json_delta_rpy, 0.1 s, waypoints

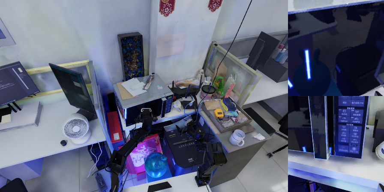R 393 -274 125, 91 41 -4, 41 -91 -1, 87. L 469 3 217, 95 -15 -28, -16 -99 -1, 87. Camera -280 175 1167, 70 -15 -70, -20 -98 0

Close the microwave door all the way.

{"done": true}
